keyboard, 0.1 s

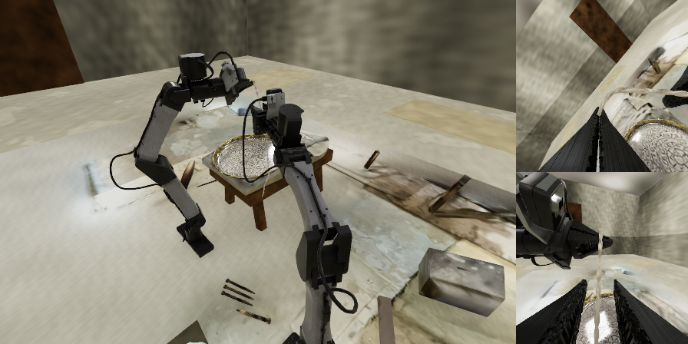R 1 286 775, -43 -22 87, 90 0 44, 39. L -23 229 847, 91 0 42, 28 76 -58, 2. Camera 847, 0 56 83, 100 0 0

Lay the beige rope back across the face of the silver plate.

L> x2
